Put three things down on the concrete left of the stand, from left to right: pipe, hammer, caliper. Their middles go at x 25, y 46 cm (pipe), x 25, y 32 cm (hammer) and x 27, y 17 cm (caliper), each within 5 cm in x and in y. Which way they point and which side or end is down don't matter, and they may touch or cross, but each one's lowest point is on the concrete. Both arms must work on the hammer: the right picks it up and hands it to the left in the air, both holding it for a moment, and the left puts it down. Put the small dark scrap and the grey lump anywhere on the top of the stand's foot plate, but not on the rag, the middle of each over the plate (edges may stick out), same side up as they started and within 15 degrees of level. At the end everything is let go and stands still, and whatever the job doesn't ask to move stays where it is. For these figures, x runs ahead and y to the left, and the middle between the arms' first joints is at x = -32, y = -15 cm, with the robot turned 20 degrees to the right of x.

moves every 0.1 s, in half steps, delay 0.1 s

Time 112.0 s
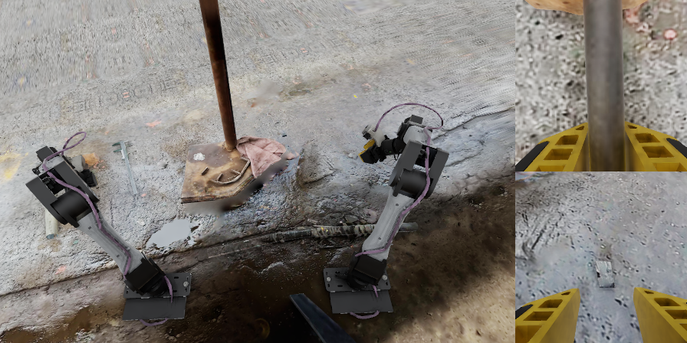C557 R600716416444574538558502581046 L335725378481593531590504543023

L507508493
L507508491
L507508493498498496526
L507508491496498496526
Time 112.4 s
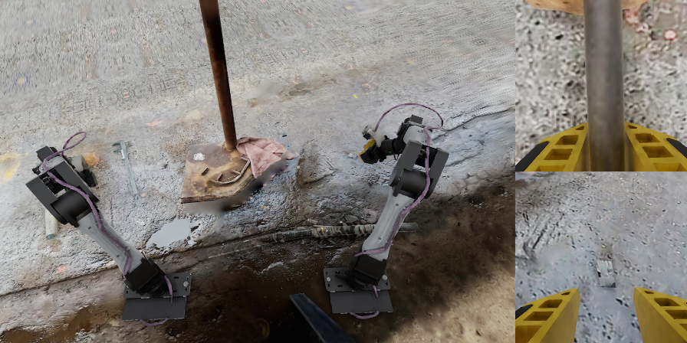C557 R600716416444574538558502581046 L335725378481593531590504543024

L507508491496500496522
L518516482491502491500
L520520480489502491500
L520520480489502491500
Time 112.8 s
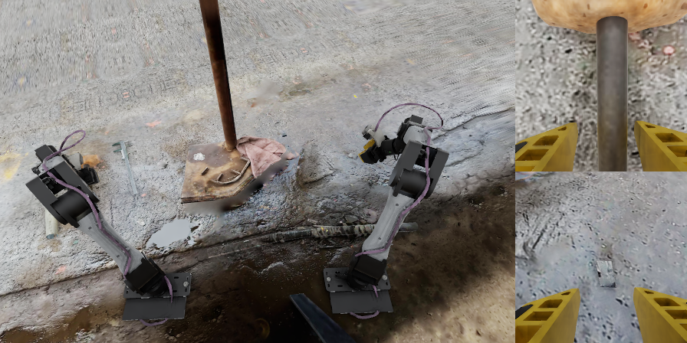C557 R600716416444574538558502581046 L333724379479592533589505545048

R498504500 L518508480491502491500
R496508500 L516494482491502493500
R489522505 L514468482496502496512
R481536512 L510442485498502500512
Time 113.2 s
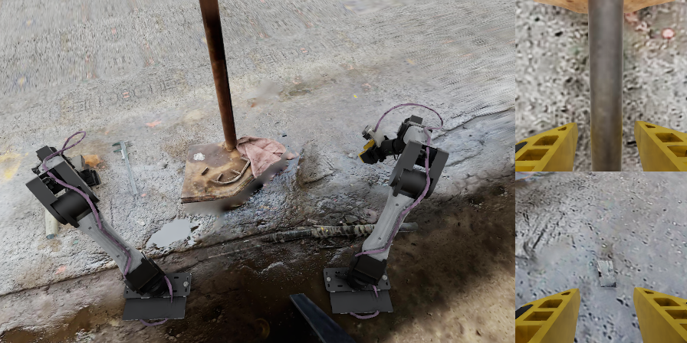C557 R600717415444574537558503581046 L336725377483594530590503544050

R476552521 L512418484500502502532
R471560526 L512412484500502502526
R470556524 L510434485500502502514
R478546521 L514452482498502500511
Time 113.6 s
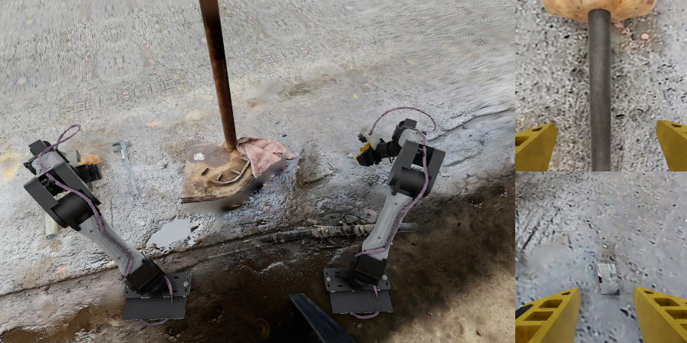C557 R597723417444574537558503581046 L337713375482594530590503544084

R486534520 L516466478496502498511
R490526519 L516472480496502498506
R488526516 L512472483
R485526510 L509478487
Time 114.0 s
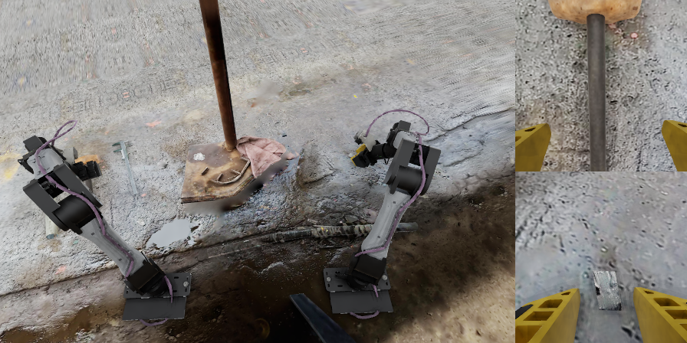C557 R596727419445574538558502581046 L340707373482594530590503544094

R487522506 L507482487
R489518505 L507486487
R493514505 L507484487
R493514505 L507484487
